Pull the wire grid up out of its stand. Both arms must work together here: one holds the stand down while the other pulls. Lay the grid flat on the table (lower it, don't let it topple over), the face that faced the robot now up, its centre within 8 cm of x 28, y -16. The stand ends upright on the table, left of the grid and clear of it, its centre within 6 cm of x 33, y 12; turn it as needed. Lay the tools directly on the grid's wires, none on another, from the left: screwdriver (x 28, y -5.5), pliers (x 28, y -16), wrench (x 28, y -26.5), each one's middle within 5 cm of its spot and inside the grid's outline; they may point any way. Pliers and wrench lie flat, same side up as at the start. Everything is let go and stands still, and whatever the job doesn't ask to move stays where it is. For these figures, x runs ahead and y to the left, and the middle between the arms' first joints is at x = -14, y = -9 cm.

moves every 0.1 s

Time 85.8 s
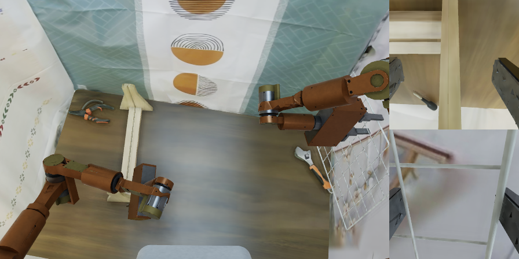C570 R617709335599514509511404525052e588627321 L447780294455589502495500400052e401738307

R450504549517465496490e453513496
R442505543516465498490e454513493
R440505534514469500490e459513492
R448505523510476502490e469510493
R468503512506486502490e482506495
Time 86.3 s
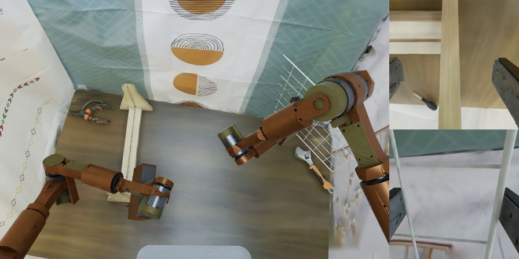C570 R589712353579505561503400504052e568633319 L447780294455589502495500400052e401738307

R488501504502495501490e493502498
R498500500
hold
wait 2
R507503509500491499490
R514507519500483498490
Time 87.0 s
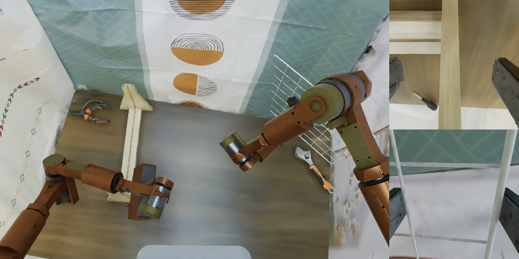C570 R589713356571504570502400504052e567634318 L447780294455589502495500400052e401738307

R515509517499488501490
R512511513497493504490
R511513508497499503490e519503508
R512513504498503502490e516508509
R514509498498506502490
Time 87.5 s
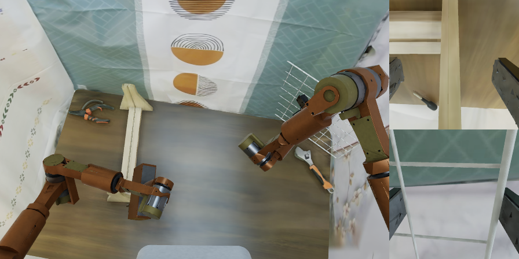C570 R596719361567509574505400508052e575635322 L447780294455589502495500400052e401738307

R516504493498508501490
R516501489500510500490
R517501486501513500490
R516501486500514501490
R514501486499514501490
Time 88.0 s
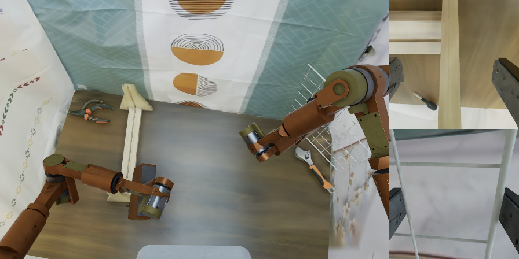C570 R605720354582511557508401507052e579636324 L447780294455589502495500400052e401738307

R508501489498512503490
R503501492497510505490
R490500490498508503490
R477501487500506501490
R477502489500505501490
